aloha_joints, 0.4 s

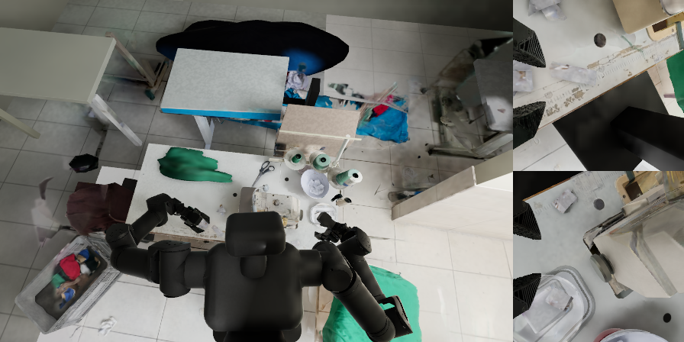R joints 54 -36 -15 -134 13 41 48, 171 -330 136, 22 27 -94, 77 -64 0, 42. L joints -21 60 -63 -78 -13 -29 -53, 207 270 48, -29 -42 -86, -83 56 1, 43. Camera 16 -14 1451, 34 0 -94, -2 -100 -1
[-0.373, 1.051, -1.106, -1.368, -0.229, -0.503, -0.932, 0.45, 0.936, -0.623, -0.262, -2.341, 0.227, 0.720, 0.836, 0.45]

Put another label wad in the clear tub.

[-0.414, 1.024, -1.106, -1.271, -0.242, -0.587, -0.948, 0.47, 0.936, -0.623, -0.262, -2.341, 0.227, 0.720, 0.836, 0.45]
